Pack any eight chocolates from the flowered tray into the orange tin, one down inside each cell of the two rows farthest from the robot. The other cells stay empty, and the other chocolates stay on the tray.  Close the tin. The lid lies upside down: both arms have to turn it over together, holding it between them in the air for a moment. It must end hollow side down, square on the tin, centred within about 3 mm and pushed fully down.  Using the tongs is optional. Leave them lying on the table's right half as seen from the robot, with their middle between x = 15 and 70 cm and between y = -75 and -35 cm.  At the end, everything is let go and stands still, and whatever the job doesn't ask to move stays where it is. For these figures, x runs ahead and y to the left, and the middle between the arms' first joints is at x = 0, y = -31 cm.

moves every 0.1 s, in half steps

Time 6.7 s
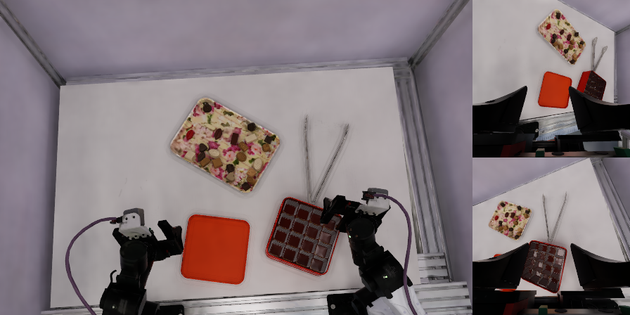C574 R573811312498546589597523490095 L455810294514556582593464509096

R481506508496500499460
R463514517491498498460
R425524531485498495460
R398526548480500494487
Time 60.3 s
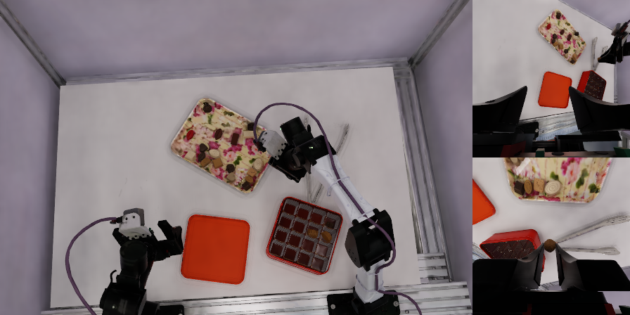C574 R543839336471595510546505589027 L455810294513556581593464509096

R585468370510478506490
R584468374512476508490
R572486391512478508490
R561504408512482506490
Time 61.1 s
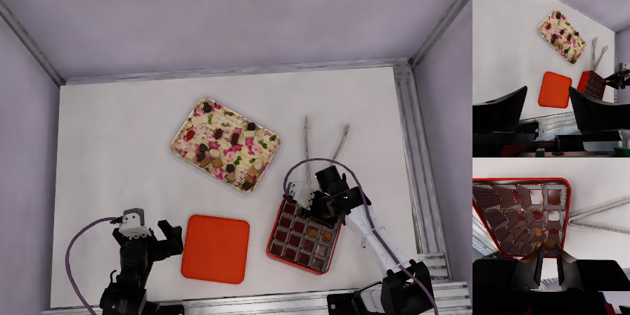C574 R561845307469595506532504594027 L455810294513556581593464509096

R495488513509498504490
R497488507505500505490
R498490502
R500490500
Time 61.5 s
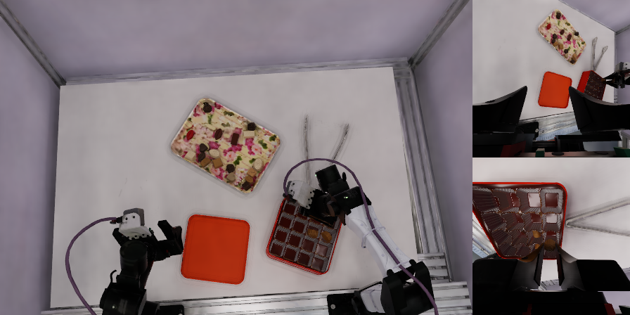C574 R561845309468594508532503595027 L455810294513556581593464509096

R500490500
R500490500
R500490500
R500492500
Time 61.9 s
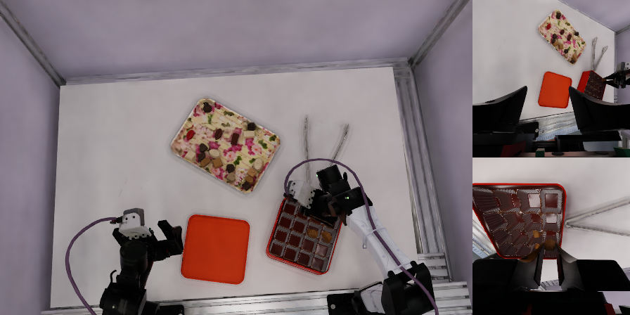C574 R561844309467594509532502595027 L455810294513556581593464509096

R500496498
hold
hold
hold
R506512501497500495490 L504506518498504502460
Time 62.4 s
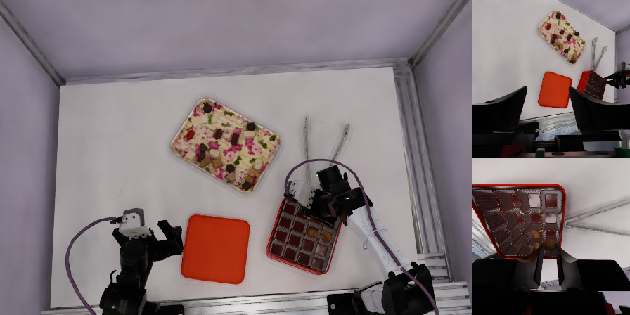C574 R561844309466594509532502595027 L455810294513556581593464509090

R509526502493498489490 L506512536497510505460
R509538502489498488490 L512524573492520512460
R509550502485498487490 L517530603493528516474
R509554502485498487490 L524530634494538520479
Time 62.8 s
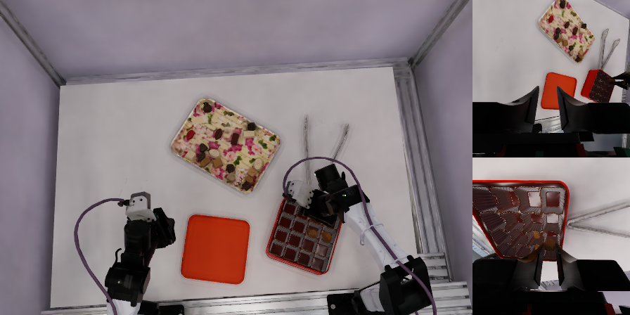C574 R561848308469595504532506595027 L456819303515567573595471507037

R507550505487500489490 L531520653499546523490
R506536507494500491490 L532512669503552522500
R504524509498500492490 L533506675507554523500
R504516509501500494514 L531512673505554523500
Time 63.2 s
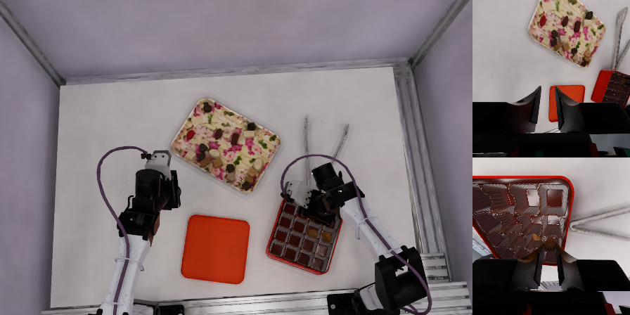C574 R561851308470595500531510594027 L460827327522575562597481489033

R506514509501500494500 L530522668501554524500
R506494507501500494500 L528526662498554525500
R506476507501500494492 L529532653494554526500
R506436507501502494491 L528542641487554525500
